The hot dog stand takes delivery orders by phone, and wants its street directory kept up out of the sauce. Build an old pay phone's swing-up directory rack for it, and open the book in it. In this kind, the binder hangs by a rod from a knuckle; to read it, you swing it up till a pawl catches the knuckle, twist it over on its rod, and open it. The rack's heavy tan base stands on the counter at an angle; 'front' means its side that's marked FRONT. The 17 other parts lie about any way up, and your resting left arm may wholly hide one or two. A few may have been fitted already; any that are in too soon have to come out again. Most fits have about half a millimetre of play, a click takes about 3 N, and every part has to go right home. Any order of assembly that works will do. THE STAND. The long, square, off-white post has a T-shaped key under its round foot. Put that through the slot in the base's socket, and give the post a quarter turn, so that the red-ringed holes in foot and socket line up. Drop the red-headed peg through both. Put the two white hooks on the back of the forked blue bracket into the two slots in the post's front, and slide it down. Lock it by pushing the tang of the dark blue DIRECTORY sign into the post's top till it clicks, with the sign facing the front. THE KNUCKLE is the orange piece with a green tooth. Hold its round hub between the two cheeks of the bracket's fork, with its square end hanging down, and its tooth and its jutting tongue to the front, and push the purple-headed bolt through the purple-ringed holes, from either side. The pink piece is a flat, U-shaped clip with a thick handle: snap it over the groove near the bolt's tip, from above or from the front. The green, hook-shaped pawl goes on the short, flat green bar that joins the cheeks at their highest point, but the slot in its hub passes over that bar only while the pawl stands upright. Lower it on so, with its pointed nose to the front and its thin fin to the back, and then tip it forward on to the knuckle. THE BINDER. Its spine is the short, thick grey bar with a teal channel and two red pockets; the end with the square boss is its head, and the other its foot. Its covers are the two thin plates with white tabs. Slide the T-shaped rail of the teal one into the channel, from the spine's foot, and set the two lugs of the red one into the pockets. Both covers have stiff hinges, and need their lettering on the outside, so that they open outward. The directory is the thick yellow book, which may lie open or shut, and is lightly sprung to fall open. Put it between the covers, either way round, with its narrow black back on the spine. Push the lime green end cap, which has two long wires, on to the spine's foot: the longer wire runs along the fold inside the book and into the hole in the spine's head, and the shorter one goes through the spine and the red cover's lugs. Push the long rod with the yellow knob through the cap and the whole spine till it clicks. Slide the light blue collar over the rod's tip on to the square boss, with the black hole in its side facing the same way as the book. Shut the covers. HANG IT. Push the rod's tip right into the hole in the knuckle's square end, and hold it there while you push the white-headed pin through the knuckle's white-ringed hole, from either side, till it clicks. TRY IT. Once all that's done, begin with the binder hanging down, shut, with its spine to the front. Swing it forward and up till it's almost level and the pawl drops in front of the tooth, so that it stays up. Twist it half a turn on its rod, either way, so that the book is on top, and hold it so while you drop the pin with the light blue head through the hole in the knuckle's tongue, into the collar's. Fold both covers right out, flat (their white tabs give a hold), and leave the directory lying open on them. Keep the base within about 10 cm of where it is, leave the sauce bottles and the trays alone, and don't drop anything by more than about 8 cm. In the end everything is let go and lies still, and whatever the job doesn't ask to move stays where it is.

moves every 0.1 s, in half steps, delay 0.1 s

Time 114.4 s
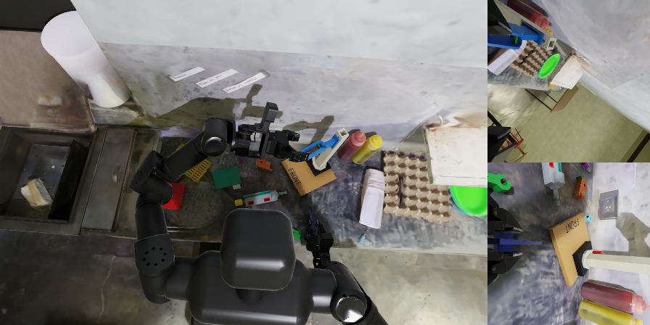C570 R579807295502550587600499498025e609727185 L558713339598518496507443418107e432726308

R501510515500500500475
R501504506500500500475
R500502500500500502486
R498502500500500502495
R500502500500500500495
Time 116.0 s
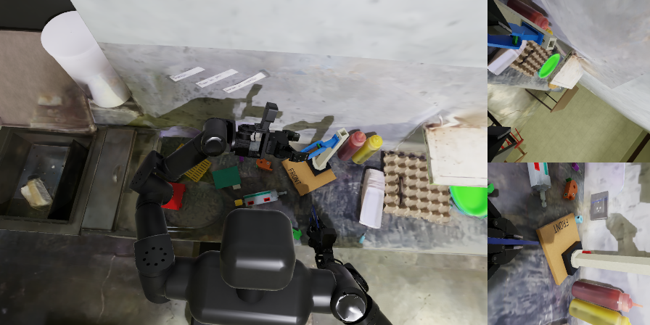C570 R579798297502550587600500498007e613721186 L558713339598518496507443418107e432726308

R500468502
R500470502
R498482500
R498492500
hold
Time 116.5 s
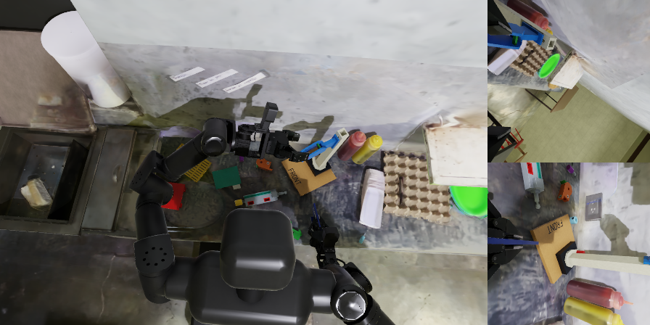C570 R579792297501550587600500499007e615717186 L558713339598518496507443418107e432726308

hold
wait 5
R503494511502498500495e503500503
R510480537507494504495e509504513
R520456571515488506495e515510522
R531426602525482508495e521512532
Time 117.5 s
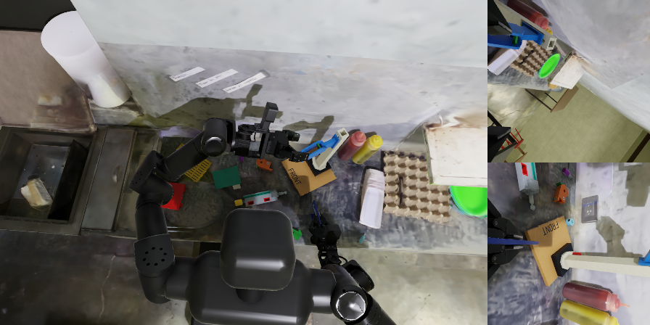C570 R580789302497547588600502502007e616718187 L558713339598518496507443418107e432726308

R537394620533478508495e525512541
R540364625537474507495e528510546
R537336618539472507495e528508548
R535318601542472506495e526504545
R530316579543474502495e525502543
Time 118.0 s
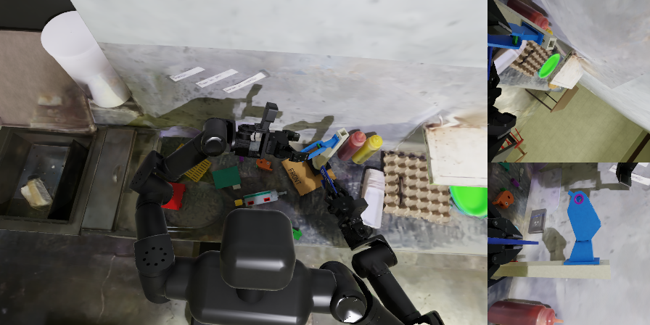C570 R586758329472519594596508527007e622720197 L558713339598518496507443418107e432726308

R526334556539478501495e520498538
R516366535529482501495e516498528
R510416517516490500495e508498516
R506464508509496498495e502500507
R503492503
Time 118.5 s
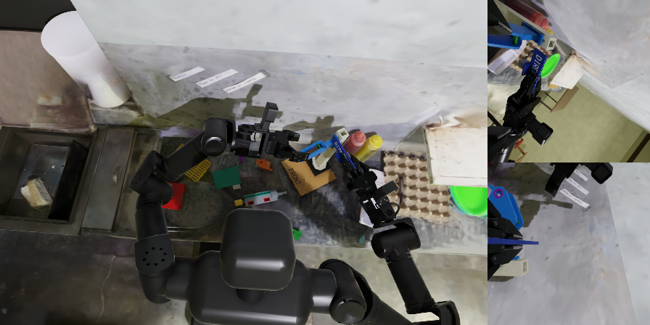C570 R590726339456496590590500544007e627720204 L558713339598518496507443418107e432726308

hold
hold
hold
R498488516e507502514
R489460547e520498546
R482436568e529492569
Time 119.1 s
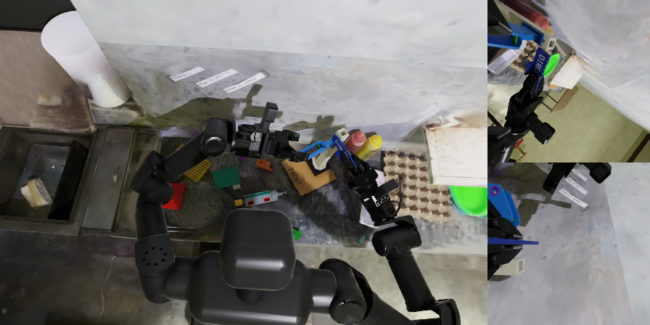C570 R590724342456496590590500544007e627720206 L558713339598518496507443418107e432726308

R483438555e525490559
R492468525e511494529
R499492506
hold
hold
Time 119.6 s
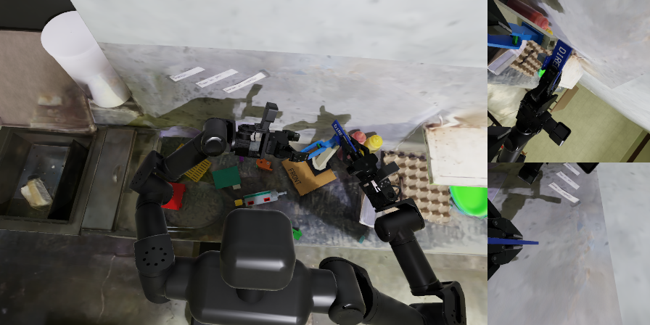C570 R587715350456495590590499544007e632718217 L558713339598518496507443418107e432726308

hold
R507502514e505500514
R520500546500500502495e512494544
R533494568e518486564
R532490557e514484553
R518492527e507490524
R504496507
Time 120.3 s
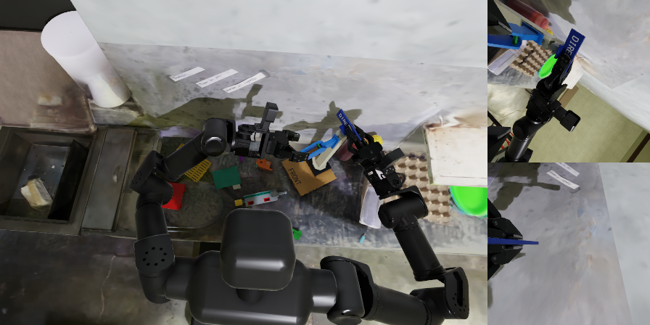C570 R593715361456495590590500544007e634716226 L558713339598518496507443418107e432726308

hold
hold
hold
R500502500497500497495
R500508500493500496495
R500506500495500497495
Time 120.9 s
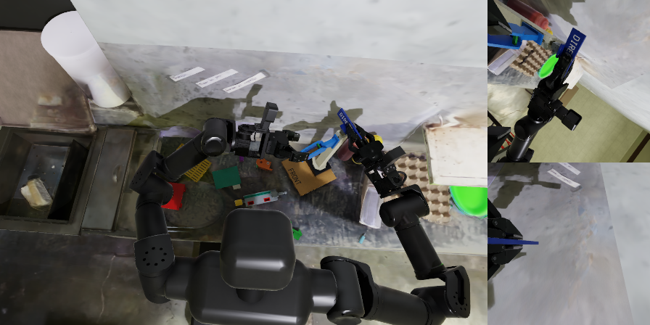C570 R593715362456497590590500544007e634715226 L558713339598518496507443418107e432726308

R500508500
R498510500
R498514500
R502512500
R502508500
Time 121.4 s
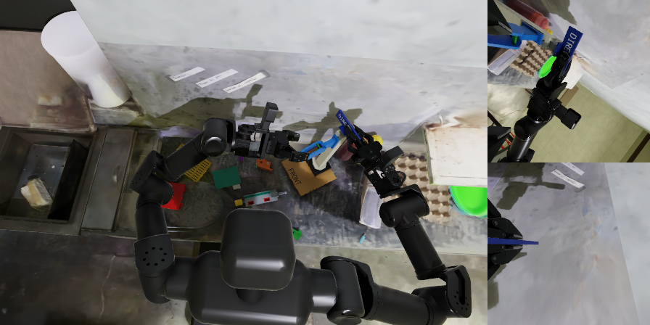C570 R593717362456499590590500544007e635715226 L558713339598518496507443418107e432726308

hold
hold
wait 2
R500506500
R500510500
R500510500
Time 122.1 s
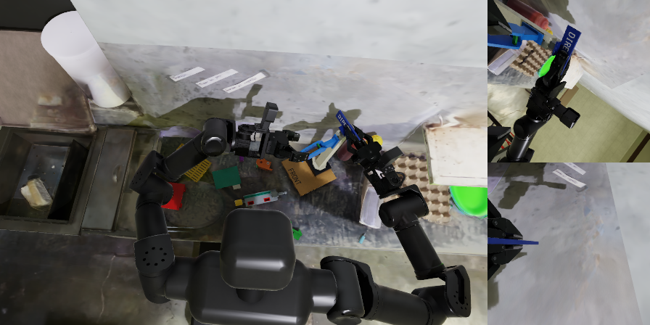C570 R593718362456499590590499544007e635715226 L558713339598518496507443418107e432726308

R500508500
R500510500
R500510500
R500508500
R500508500
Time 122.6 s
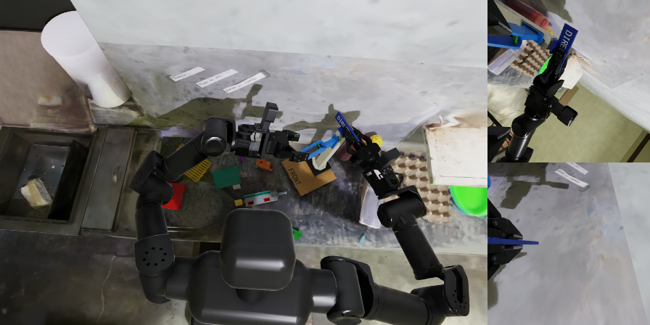C570 R593720362456499590590499544007e634716227 L558713339598518496507443418107e432726308

R500510500
R500514500
R500512500
R500516498
R500514498
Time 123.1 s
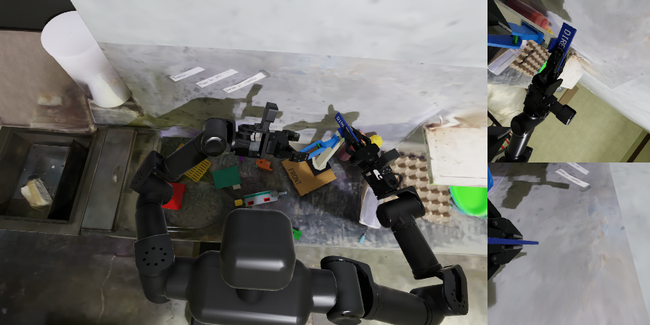C570 R593721362456498590590499544007e634716227 L558713339598518496507443418107e432726308

R500514500
R500512500
R500504500
R500504500
R500504500
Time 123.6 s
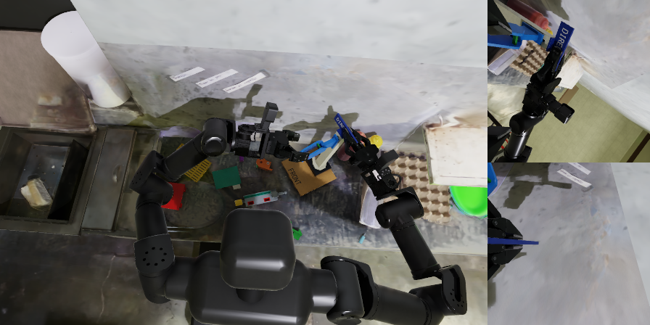C570 R593723362456498590590499544007e634717227 L558713339598518496507443418107e432726308

R500504500
R500504500
R500504500
R500504500
R500504500
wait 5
R500504500
R500504500
R500504500
R500504500
R500504500
R500504500
R500504500
R500504500
R500504500
R500504500
R500504500
R500504500
R500504500
R500504498
R500504498
R500504500
R500504500
R500504500
R500506500
R500508500498502500495
R500510500
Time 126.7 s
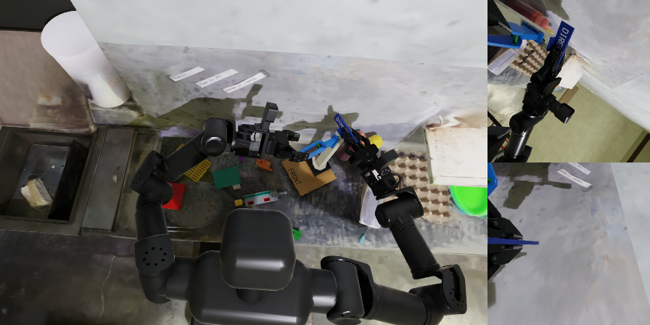C570 R593723362456498590590499544007e634717227 L558713339598518496507443418107e432726308

R499510498
R499510498
R500510498
R500510500
R500510500
R500510500
R500510498
R500510498
R500510500
R500510500
R500510500
R500510500
R500510500
R500510498
R500510498
R500510500
R500506500
R500504500
R500500500
R500498500500500500495
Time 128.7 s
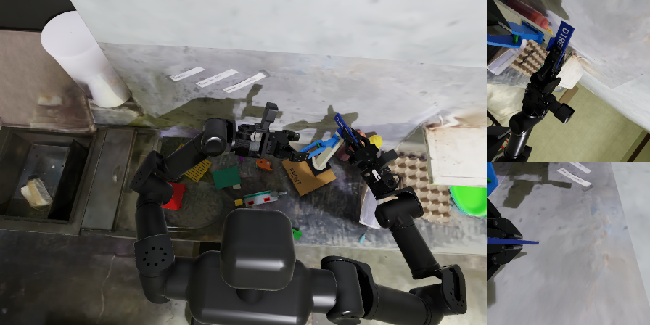C570 R593723362457498590590499543007e634717227 L558713339598518496507443418107e432726308

hold
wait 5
R500498500502500500514
R500498500500500500508
R500496500500500500505
R500490500
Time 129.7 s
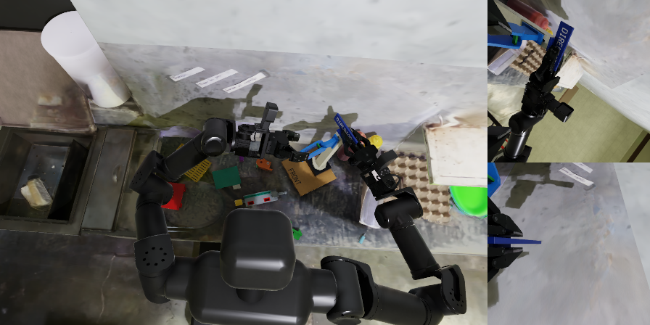C570 R593724362457499590590500543015e634717227 L558713339598518496507443418107e432726308

R498492500
R498494500
R498496500
hold
hold
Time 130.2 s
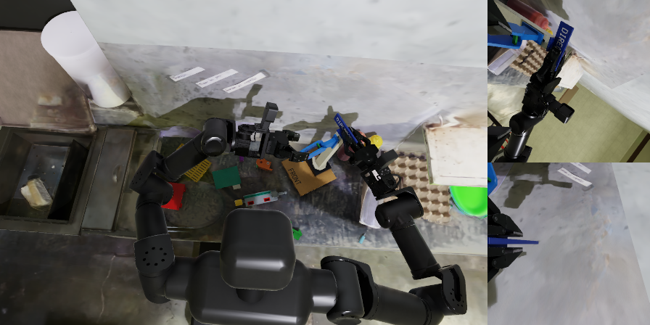C570 R593723362457499590590499543015e634717226 L558713339598518496507443418107e432726308

hold
R504500491e498500489
R516500469e498496467
R524504452e496492450
R522506458e494490455
R511508478e497494477
R504504493
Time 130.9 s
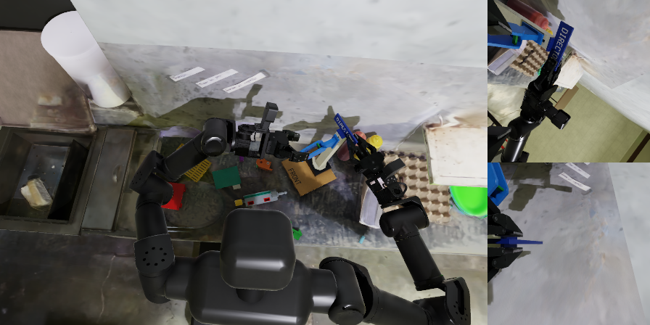C570 R597723354457498590590499543015e633716219 L558713339598518496507443418107e432726308

hold
hold
hold
L498474508506494499500e501496502
L492414523521484497500e508484510
L485358527532478493500e514474518
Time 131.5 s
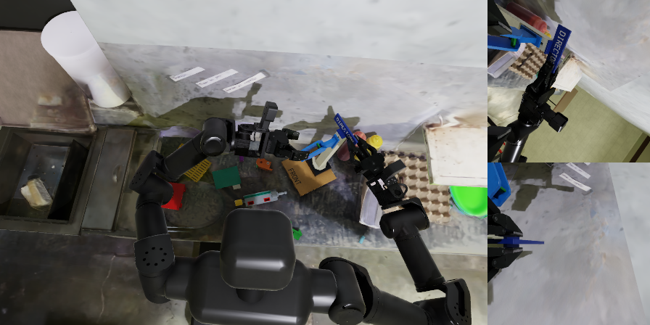C570 R597723354457499590590499543015e633715218 L557710341598518501511446417107e432726309

L485370519529482492500e513476515
L493434504514492495500e506488508
L498486500
hold
hold
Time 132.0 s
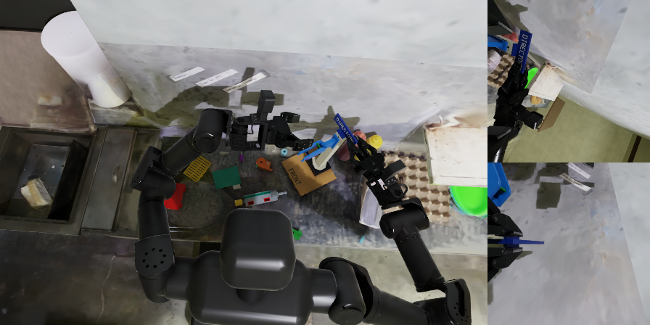C570 R597723354457499590590499543015e632716217 L555691344598514513518458411107e434722311

hold
R500532492493500502500e496508493
R496620466472500512500e482526471
R480730419442502525500e463548442
R446808357420500540500e441562414
R453694396450498529500e458538443
R420690361445498534500e446534434
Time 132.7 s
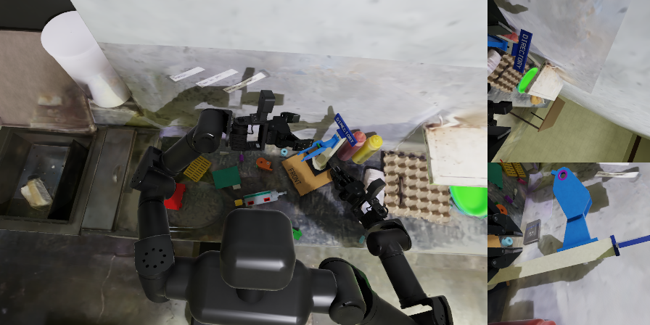C570 R591767336454524585587532538015e625725206 L555691344598514513518458411107e434722311

R362720294428494551500e419538410
R387664335445496540500e436526431
R375610342453498540500e437514437
R337594315447494551500e420512429
R317580302444494554500e414506428
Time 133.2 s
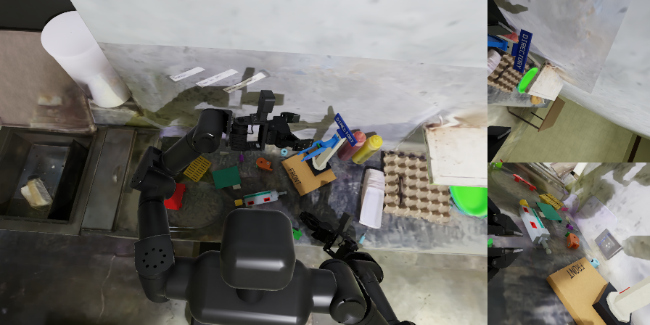C570 R561806295438541566566574516015e610731191 L555691344598514513518458411107e434722311

R387528387469498534500e447500456
R454508454488500514500e478498482
R492502490
hold
hold
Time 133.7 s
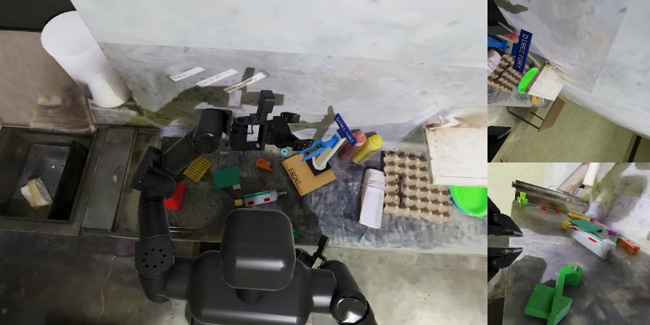C570 R542813274428540557549587501015e599732182 L555691344598514513518458411107e434722311

hold
R495502503e499506504
R484502517501496502500e497518512
R465498535507492506500e492536525
R450494554511488505500e487550538
R433490566515486506500e483562552
R421484580519482509500e482570568
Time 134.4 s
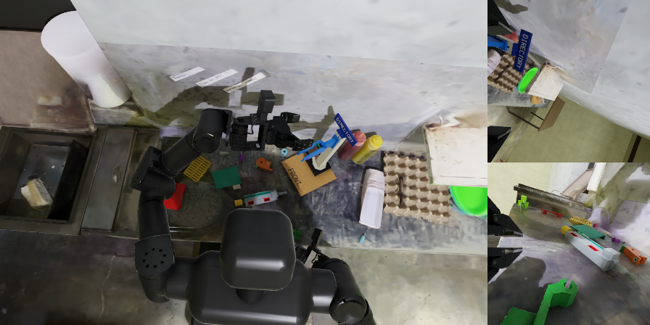C570 R534812281424535554546588508014e597739188 L555691344598514513518458411107e434722311

R410476585519476509500e480574582
R405468594521474505500e479572596
R401460595524472502500e478566608
R398454591525470500500e478556616
R401450585525468498500e479546622
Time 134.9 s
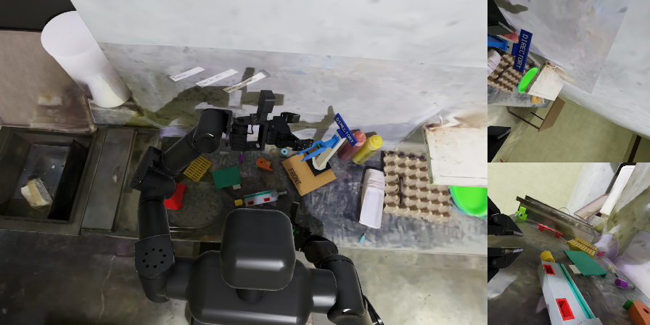C570 R511806302412524541538587532014e592756209 L555691344598514513518458411107e434722311

R407450578526468496500e478534624
R418450569524470493500e480522619
R428454559523472491500e482512611
R441458550521476489500e484502599
R453466540517480490500e487498581
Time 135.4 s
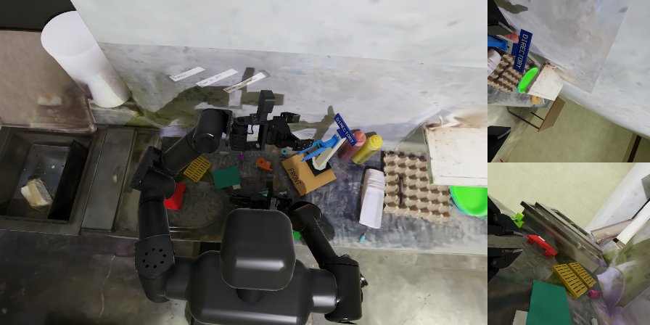C570 R490795318405523521531576558014e587762236 L555691344598514513518458411107e434722311

R466476529512484493500e489496561
R479486518507490496500e493496537
R492496506e499498514
hold
hold
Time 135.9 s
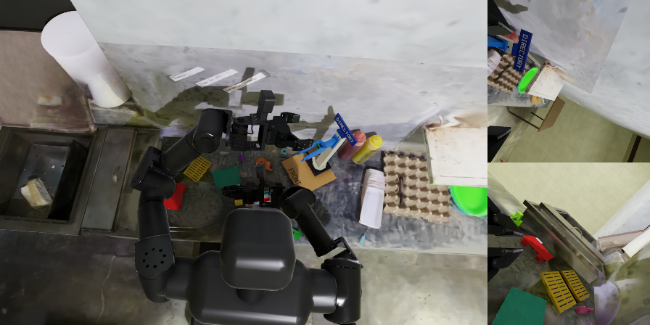C570 R484791323405526515529569566014e585762248 L555691344598514513518458411107e434722311

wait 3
R496502499500498498500e499500504
R487506495501492494500e500496518
R474512488505484489500e499492539
R469518484507474481500e496484559
R471530483508468473500e496476577
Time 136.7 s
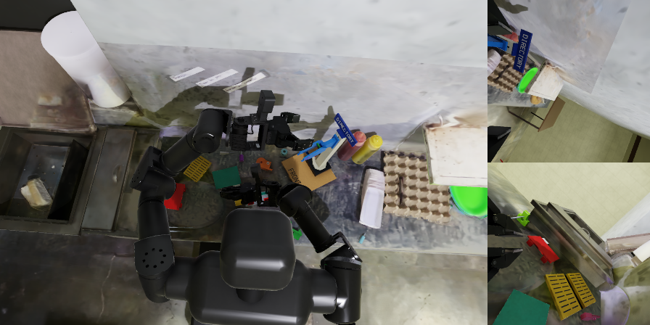C570 R481793321406532507528567569014e585760254 L555691344598514513518458411107e434722311

R480538489512464468500e495466589
R499550494514462460500e495456596
R527558507516464452500e497444600
R556564526517468445500e497434600
R587562548519472439500e495424596
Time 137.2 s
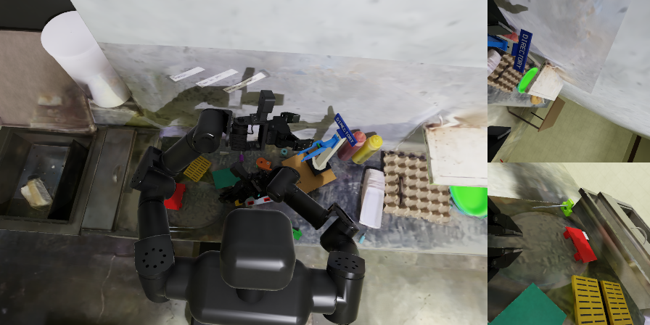C570 R482807319424563484524550583014e584750276 L555691344598514513518458411107e434722311

R615550571521476437500e495418587
R637534590523482438500e498414578
R648514602523488438500e498412567
R651494606522492442500e497416557
R642476604523496448500e497422545
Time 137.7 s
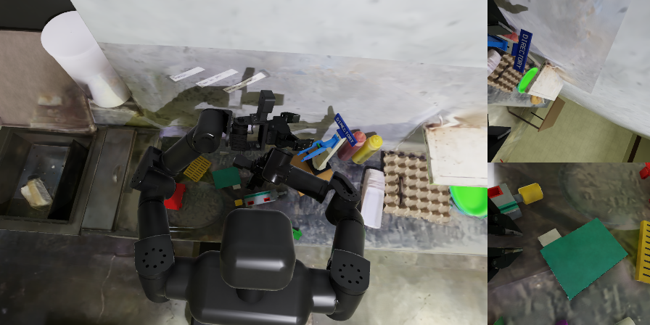C570 R514817338472595489529520594014e583731295 L555691344598514513518458411107e434722311

R624466590519500457500e500434533
R594466570514502468500e499450522
R556476542509502481500e499470512
R521490515504500493500e501488504
R503498503
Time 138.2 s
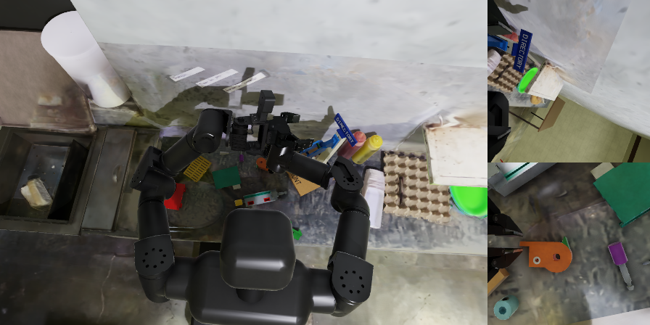C570 R538811355500600501532499595014e583718302 L555691344598514513518458411107e434722311

hold
hold
hold
R498512500500500500515
R498524501500500500515
R500532498500500500511
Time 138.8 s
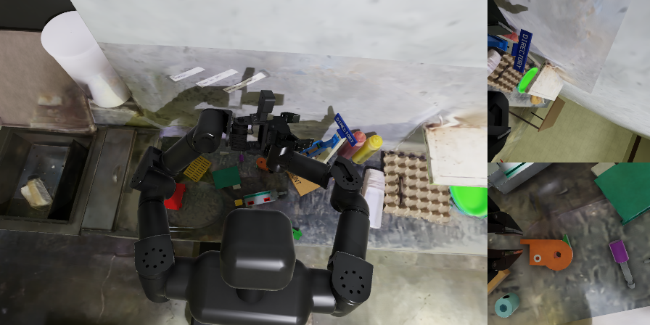C570 R538812356501600501532499595022e582718302 L555691344598514513518458411107e434722311

R501522496
R500520498
R498524500
R499530498
R499532496
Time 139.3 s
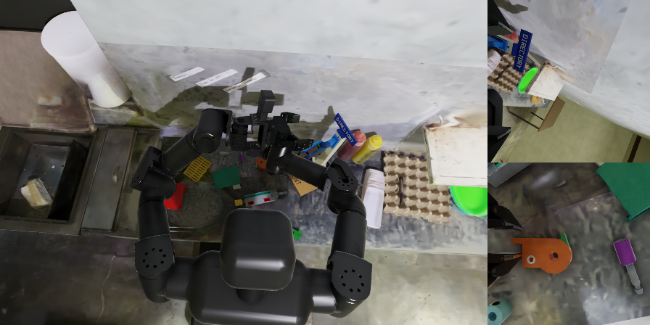C570 R539818356501600501532498595029e581721301 L555691344598514513518458411107e434722311

R499520498500500500471
R501508496500500500471
R500502500500500502482
R498502500500500502493
R500502500500500500493
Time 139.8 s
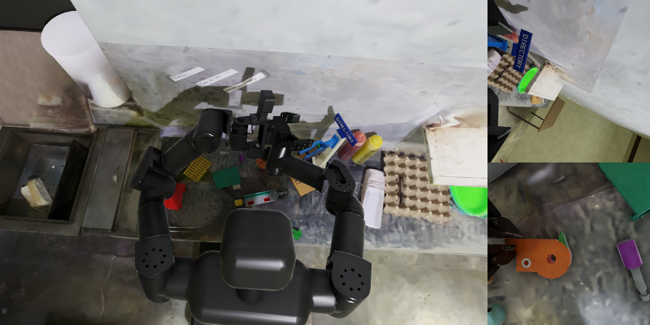C570 R538821355501600501532499595008e580723301 L555691344598514513518458411107e434722311

R500502498500500500493
R500488498
R500476498
R497468503
R497466505
R498466501
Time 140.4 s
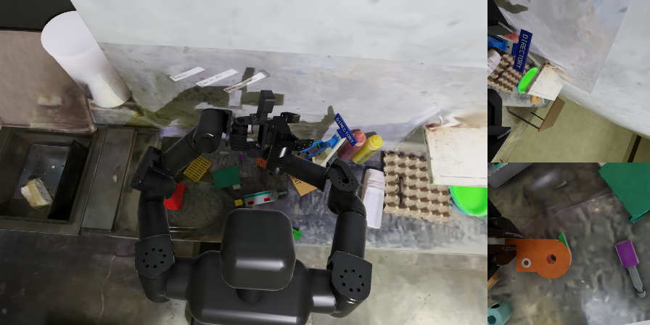C570 R539817355501600501532499595008e581721301 L555691344598514513518458411107e434722311

R498468501
R497468503
R497468503
R498466501
R498466501
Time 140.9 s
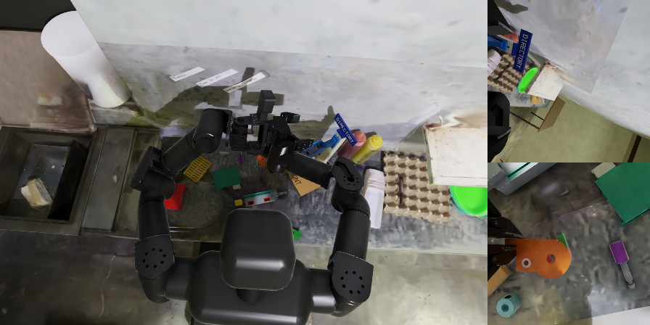C570 R539810355501600501532499595008e583717302 L555691344598514513518458411107e434722311

R497466503
R497468503
R498480501
R500492502
R500496500
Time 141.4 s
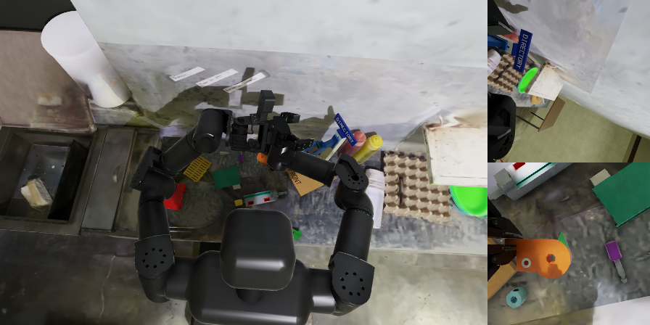C570 R539804355501600501532498595008e585714303 L555691344598514513518458411107e434722311

hold
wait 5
R490508498501496502493e500504498
R467524492505488512493e508516492
R435546478509480523493e517534481
R408558462512474534493e525548471
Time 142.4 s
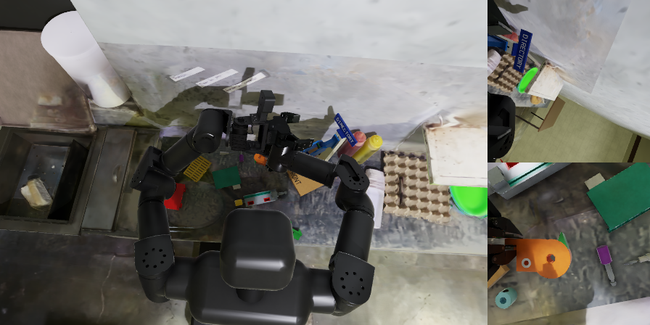C570 R533806355494600505526497596008e586716301 L555691344598514513518458411107e434722311

R386554446514474545493e529554464
R376538433515476549493e531556458
R378518425515482551493e529552458
R390500428511488548493e526544459
R420490440508494537493e518534467
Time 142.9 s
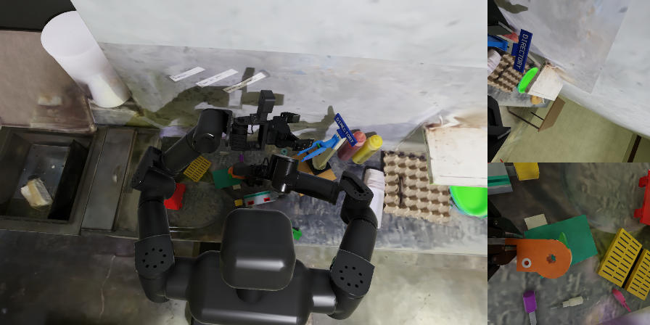C570 R504814342453587514509489599008e593727293 L555691344598514513518458411107e434722311

R452490462505498524493e511522478
R481496483500498510493e504510491
R497500497
hold
hold
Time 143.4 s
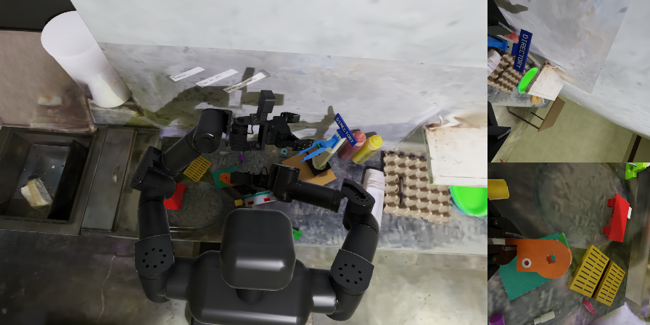C570 R495812336441579515509488599008e596732289 L555691344598514513518458411107e434722311

hold
R498500500501502502493e503504495
R496492499505506512493e514508485
R496478501509512523493e530514468
R503466503511520531493e545520451
R513450505513526538493e554520437
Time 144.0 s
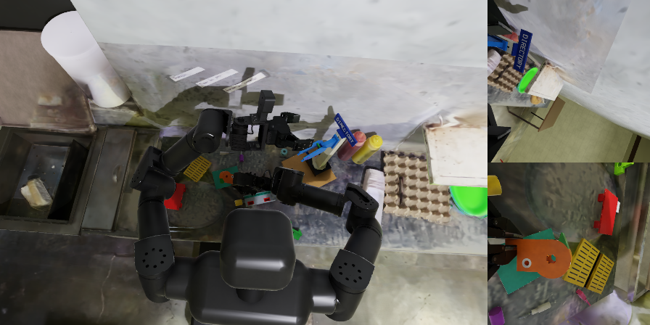C570 R494808337434571524517484597008e600733284 L555691344598514513518458411107e434722311

R531434507514534543493e561518424
R553420511516540545493e566510415
R575410512518544545493e567502409
R597404509518548543493e566492407
R613400502517550541493e561480410
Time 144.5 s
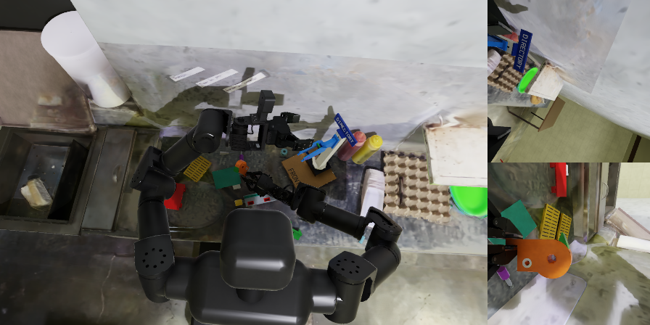C570 R507787341426535558556482581008e616735265 L555691344598514513518458411107e434722311

R620402496515546539493e555472417
R621408492512542534493e547466425
R612420488509538529493e540464438
R594434484507532522493e530466452
R570452484504524517493e521472464
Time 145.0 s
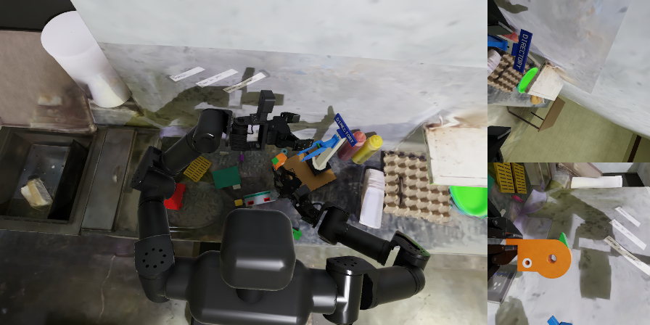C570 R537762341449505586586495551008e628728247 L555691344598514513518458411107e434722311

R542472489502514511493e513482480
R515490495e504492493
R502498499
hold
hold
